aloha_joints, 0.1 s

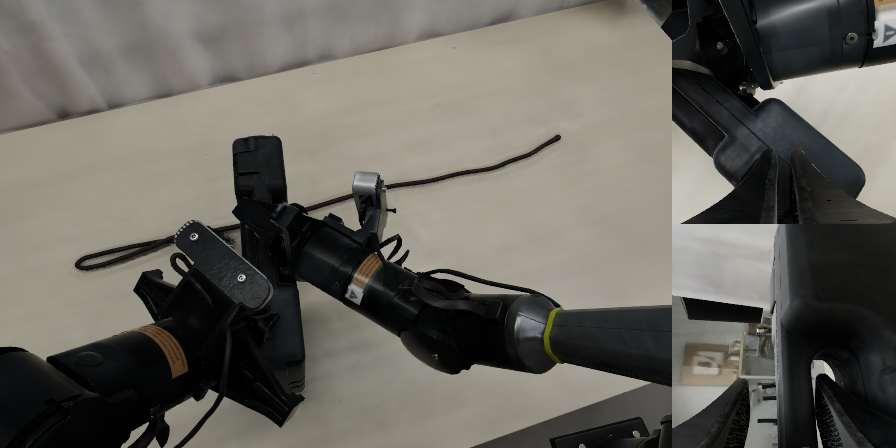R joints 48 102 -45 11 -44 75, 328 57 218, 72 68 -13, 1 -19 -98, 35. L joints -43 69 -51 -9 41 14, 213 67 234, 37 -47 -80, -79 -62 0, 7. Camera 80 27 656, 45 -10 -89, -22 -98 0
[-0.745, 1.206, -0.896, -0.162, 0.713, 0.250, 0.07, 0.830, 1.781, -0.787, 0.196, -0.772, 1.312, 0.35]

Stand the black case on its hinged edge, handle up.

[-0.748, 1.219, -0.871, -0.154, 0.749, 0.239, 0.06, 0.817, 1.754, -0.741, 0.175, -0.795, 1.330, 0.36]
